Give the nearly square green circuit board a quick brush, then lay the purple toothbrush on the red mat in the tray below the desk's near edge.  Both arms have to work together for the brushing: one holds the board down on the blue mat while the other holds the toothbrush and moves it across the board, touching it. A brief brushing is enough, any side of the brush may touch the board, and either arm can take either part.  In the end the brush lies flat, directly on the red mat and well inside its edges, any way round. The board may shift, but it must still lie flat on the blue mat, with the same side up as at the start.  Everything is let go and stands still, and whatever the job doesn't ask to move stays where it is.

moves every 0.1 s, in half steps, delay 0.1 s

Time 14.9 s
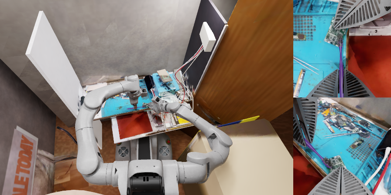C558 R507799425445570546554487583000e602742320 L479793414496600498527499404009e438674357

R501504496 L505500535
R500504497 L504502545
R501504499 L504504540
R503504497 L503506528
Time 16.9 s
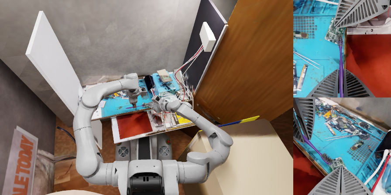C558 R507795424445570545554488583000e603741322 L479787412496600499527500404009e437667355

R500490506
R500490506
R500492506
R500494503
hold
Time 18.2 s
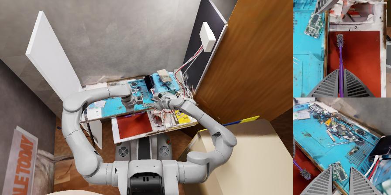C558 R510781422445570546554488583038e606736323 L477791395507600502527500404009e414670350

R533458474 L495570453501498493492
R529472475 L496570466
R522482480e527468489 L499560477
R512496487e520474494 L501546490e513510510
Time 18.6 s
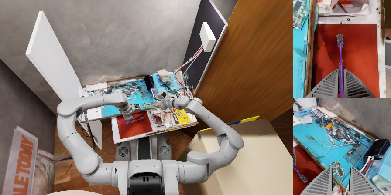C558 R515772417445570546554488583039e611731321 L475803388511599504527501404009e407677348

R507496501 L499534499e516500510
L504514507
L503508506
L501506501
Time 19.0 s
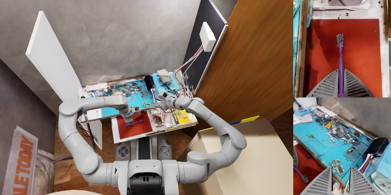C558 R517771417446570546554487583039e613728320 L475809387511599503527500404009e408678349

L500506500
L500506500
L500506500
L500504500
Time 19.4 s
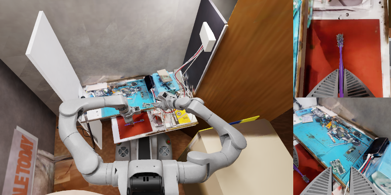C558 R516772417446570546554488583039e613728320 L475809387511599503527500404009e408678349

hold
hold
L500502500500502500524
L500502500500502500524
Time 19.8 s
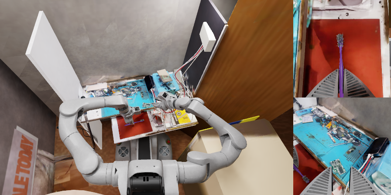C558 R516772417446570546554488583039e613728320 L475809387511599503527500404011e408678349

L500500500500500500520
hold
hold
hold
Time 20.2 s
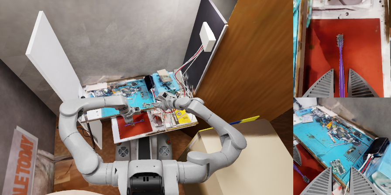C558 R516772417445570546554488583039e613728320 L475809387511599504527500404031e408678349

hold
L499484499
L499470499
L496446499
L496430496
L496422499
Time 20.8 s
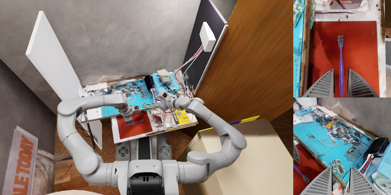C558 R516772417445570546554488583039e613728320 L475803387511599503527500404031e407674347

L494422500e497440480
L494430500e501440482
L499434504
L501462501
